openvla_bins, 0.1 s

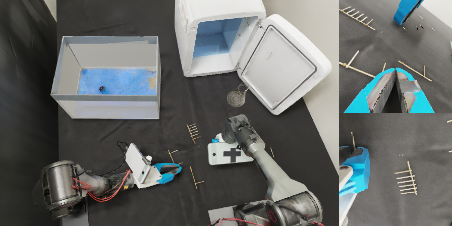R 213 133 970, -1 36 93, -100 4 -3, 13. L 35 222 931, 84 -10 54, 50 53 -69, 0. Camera 968, 1 -36 -93

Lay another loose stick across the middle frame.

128 128 130 128 128 128 26 128 128 128 128 128 128 0
